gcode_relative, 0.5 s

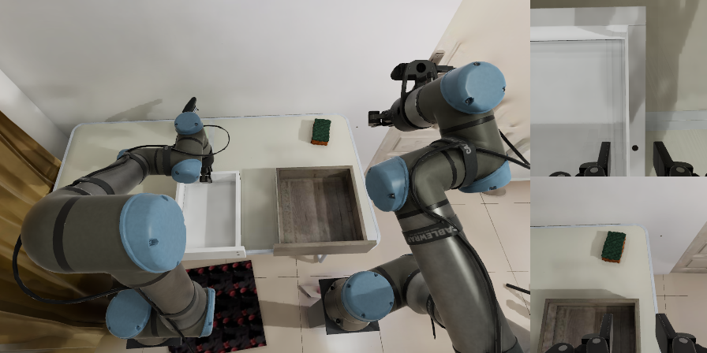R 373 -358 440, 51 1 -86, -2 -100 -3, 39. L 464 141 61, 1 0 -100, 100 -3 1, 39. Camera -84 -40 1028, 48 -2 -88, -6 -100 -1

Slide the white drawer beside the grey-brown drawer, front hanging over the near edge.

T1 G91 G1 X0.0 Y0.0 Z0.0 A0.0 B0.0 C0.0 S39.0
T2 G91 G1 X0.4 Y0.0 Z70.9 A0.0 B0.0 C0.0 S39.7
